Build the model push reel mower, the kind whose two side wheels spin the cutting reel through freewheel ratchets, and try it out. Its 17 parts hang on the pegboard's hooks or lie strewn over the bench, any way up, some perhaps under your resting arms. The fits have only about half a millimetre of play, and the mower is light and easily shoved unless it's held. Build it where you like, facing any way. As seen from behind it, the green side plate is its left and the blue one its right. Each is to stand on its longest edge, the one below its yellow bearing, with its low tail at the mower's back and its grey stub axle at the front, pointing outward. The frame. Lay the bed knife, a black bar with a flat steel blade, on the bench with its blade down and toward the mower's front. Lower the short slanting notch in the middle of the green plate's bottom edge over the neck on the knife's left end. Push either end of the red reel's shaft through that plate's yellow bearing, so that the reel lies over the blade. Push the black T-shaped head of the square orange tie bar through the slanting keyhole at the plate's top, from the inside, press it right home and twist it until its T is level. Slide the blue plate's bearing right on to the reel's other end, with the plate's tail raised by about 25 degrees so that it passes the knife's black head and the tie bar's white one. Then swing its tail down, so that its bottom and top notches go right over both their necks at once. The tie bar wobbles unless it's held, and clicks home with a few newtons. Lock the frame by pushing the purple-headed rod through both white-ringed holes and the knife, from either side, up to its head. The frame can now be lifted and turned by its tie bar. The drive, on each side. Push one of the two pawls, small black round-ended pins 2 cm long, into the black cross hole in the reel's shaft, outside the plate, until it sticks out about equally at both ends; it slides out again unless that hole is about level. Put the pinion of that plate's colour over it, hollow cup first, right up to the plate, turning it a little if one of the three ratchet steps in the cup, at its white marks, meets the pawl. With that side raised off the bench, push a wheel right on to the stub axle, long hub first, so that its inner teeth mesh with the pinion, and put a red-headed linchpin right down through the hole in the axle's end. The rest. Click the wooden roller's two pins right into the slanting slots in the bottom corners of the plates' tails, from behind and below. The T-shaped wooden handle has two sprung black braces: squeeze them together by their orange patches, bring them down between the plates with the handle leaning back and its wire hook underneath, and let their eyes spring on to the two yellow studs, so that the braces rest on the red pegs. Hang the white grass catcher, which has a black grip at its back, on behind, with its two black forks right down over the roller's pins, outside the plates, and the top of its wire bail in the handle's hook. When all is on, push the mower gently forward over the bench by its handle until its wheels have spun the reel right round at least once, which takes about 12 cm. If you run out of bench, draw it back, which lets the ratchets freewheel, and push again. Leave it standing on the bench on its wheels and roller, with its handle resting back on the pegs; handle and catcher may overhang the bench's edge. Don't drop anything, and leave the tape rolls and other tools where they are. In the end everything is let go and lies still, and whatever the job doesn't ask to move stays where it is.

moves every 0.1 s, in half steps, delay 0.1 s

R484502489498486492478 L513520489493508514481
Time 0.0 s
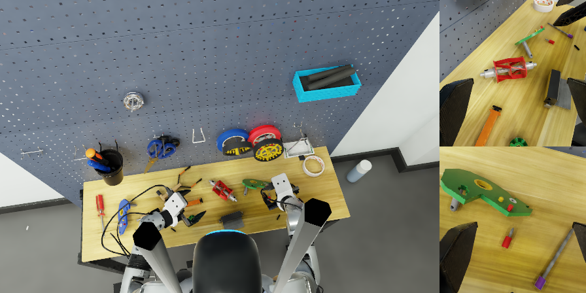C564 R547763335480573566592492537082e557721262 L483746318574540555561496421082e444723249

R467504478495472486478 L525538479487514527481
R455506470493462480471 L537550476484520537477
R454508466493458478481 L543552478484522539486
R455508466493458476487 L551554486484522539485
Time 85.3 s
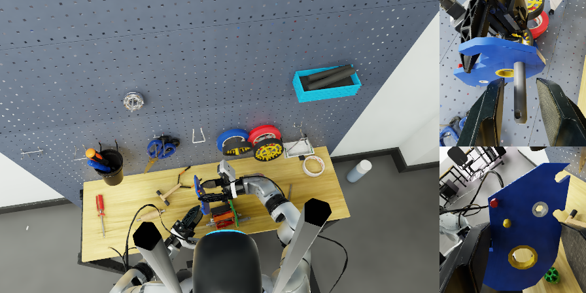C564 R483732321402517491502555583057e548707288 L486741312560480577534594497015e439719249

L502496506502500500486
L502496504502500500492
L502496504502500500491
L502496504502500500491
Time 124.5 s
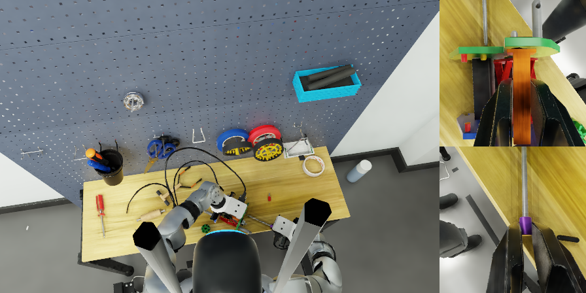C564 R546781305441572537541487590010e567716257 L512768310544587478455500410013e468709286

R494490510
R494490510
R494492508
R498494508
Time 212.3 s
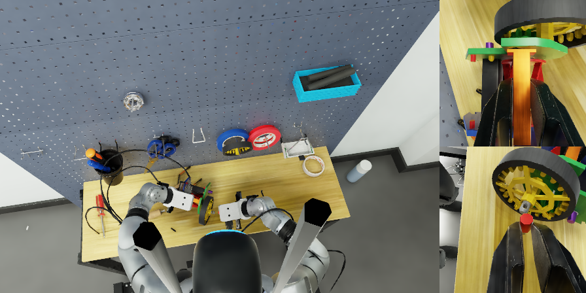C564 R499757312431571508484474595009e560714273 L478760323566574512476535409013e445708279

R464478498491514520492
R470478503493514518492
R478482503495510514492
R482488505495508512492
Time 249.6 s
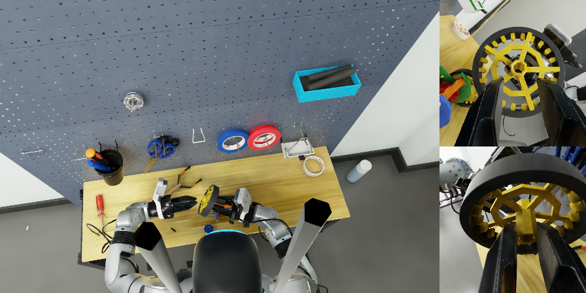C564 R491729313404496527525525593016e555723260 L483727314597500522513419443029e437713262

L522502505
L516500503
L514500501
L516498501
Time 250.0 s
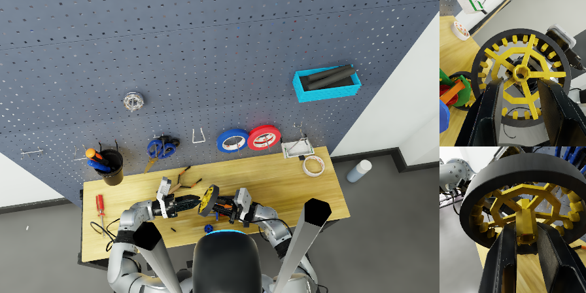C564 R491729313404496527525525593016e555723260 L486728314597500523513419443029e438714263

L518498503
L516496503
L512498501
L510498500
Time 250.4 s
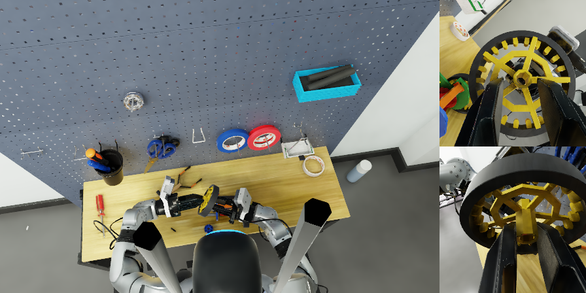C564 R491729313404496527525525593016e555723260 L488728315597500523513419443029e439715263

L508498498500500500478
L506498498500500500478
L504496498500500500489
L502500498500500500492
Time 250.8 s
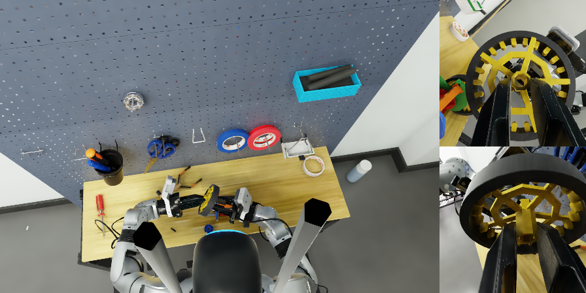C564 R491729314404496527526525593016e555723260 L489727315597500523513419443016e439715263

L500500498500500500492
L500500498500500500492
hold
hold
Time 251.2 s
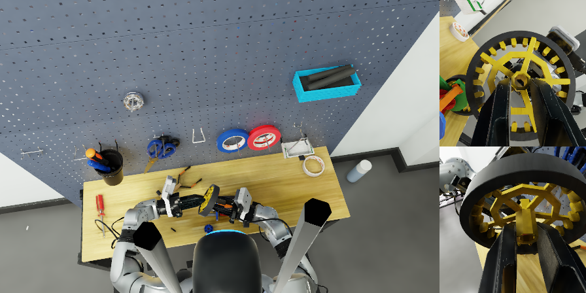C564 R491729314404496527525525593016e555723260 L489727315597500523513419443016e439715263

hold
hold
R498500498500500500514 L494506504505500516490
R498500498500500500513 L486512509511500531490
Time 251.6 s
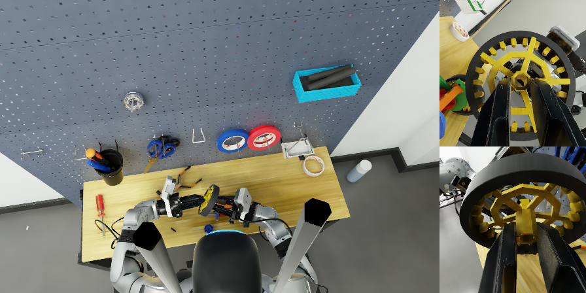C564 R491729313404496527525525593017e555723260 L489727315597501523514419443016e439715263

R524502493500500498510 L479518513514498543490
R553506488 L475520517518498547490
R552514492501494484500 L475526517518498547490
R538524502501490472500 L475530519518498547490
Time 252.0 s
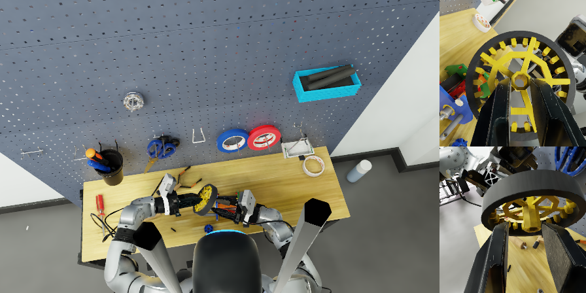C564 R495730312403499526525524594028e557722259 L486731317595521524532429437016e436712264

R524534509500488462500 L475540517516498547490
R518542509498488458500 L471544519518498547490
R516546509498488456500 L471554521520498549490
R518546509498488456500 L469558523520498549490
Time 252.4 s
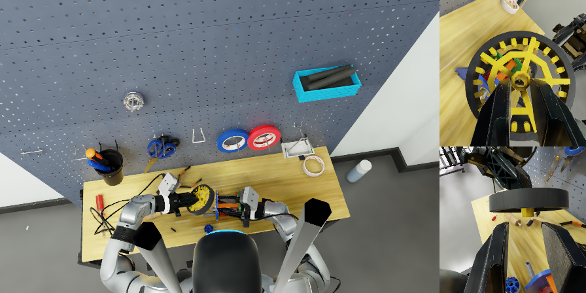C564 R498735313403518518521518596028e562718264 L482738319586543527549445432016e435710264

R520546511498488456500 L469566523520498549490
R521546513498490454500 L469574521520498549490
R519544513500490456500 L469578523520498547490
R522544511500492458500 L469584521518498545490
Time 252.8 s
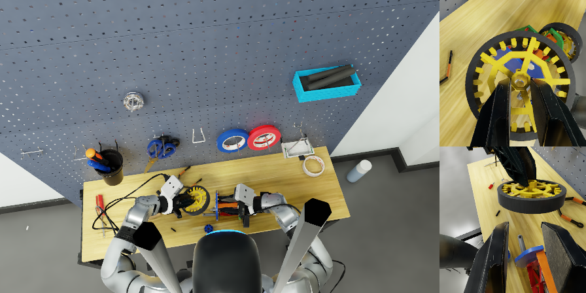C564 R499741314409541509516512598028e563714270 L479750321571562533561468428016e435711265

R520534511499496468500 L471564515512498535490
R522532511499496468500 L473564515513498533490
R521532513499494468500 L473570515512498535490
R521530515499496470500 L477566513511500531490
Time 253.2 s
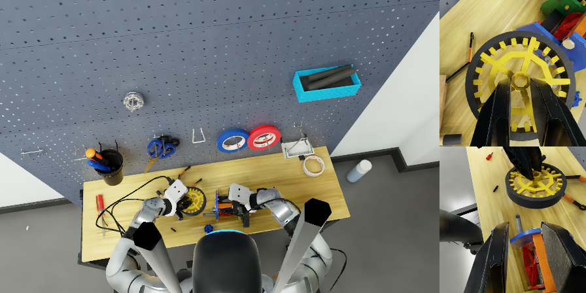C564 R501747315420559503510509599028e561711276 L475763323556573539567488427016e438714265

R523534515500496466500 L477556511509500524490
R521534515502492462500 L483550511507500516490
R523538517502490456500 L486546507506500510490
R525540517502492456500 L486540507504500508490
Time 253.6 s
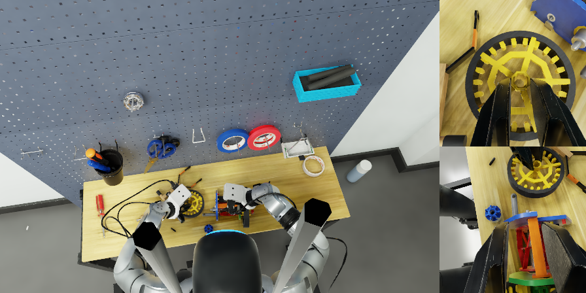C564 R503752316433574498504506600028e558708281 L474773324549576541568496427016e442716266

R525538517502494458500 L488522505504502506490
R525534517502494464500 L492510506502502506490
R525528517501496468500 L494502504
R521516515501500480500 L494500504
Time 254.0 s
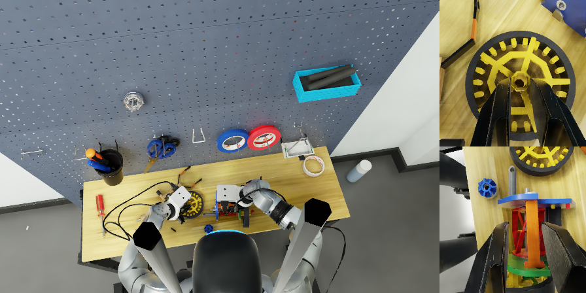C564 R504757317449586495499505600028e554706285 L473776324549577542568497427016e444717267

R517512515503502482500 L494502504
R515512515503500482500 L494502504
R515514519503498478500 L496500504
R519516519503498476500
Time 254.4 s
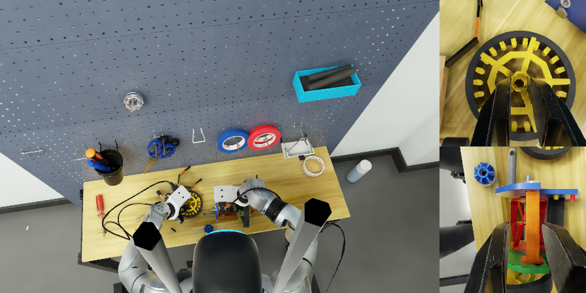C564 R505760317458590493496505600028e552706287 L472776325547577542568498427016e444717267

R519512517503500482500
R515504515502502490500
R511498513502504494500
R507496512504504498500
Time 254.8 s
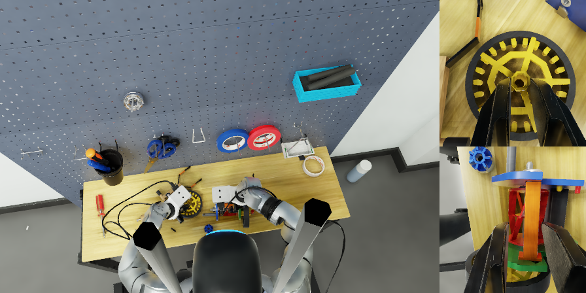C564 R507762318466594492494506600028e549705289 L472776325547577542568499426016e444717267

R507496514504504498500
R505494514
R507496512
R504496508
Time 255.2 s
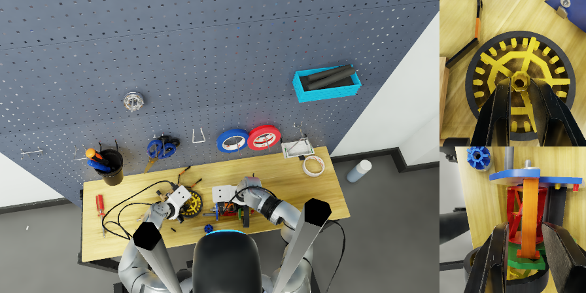C564 R507762318466594493494505600028e549705289 L472776325547577542568499426016e444717267

R504498506
R502498504
hold
hold
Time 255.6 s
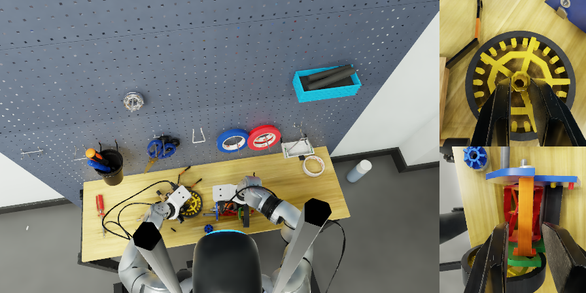C564 R508762319466594494495505600028e549705289 L472776325547577542568499426016e444717267

hold
hold
R500514500500502500500 L500500500500500500514
R498526502498504500500 L500500500500500500513
R492534500 L488476489500500500510
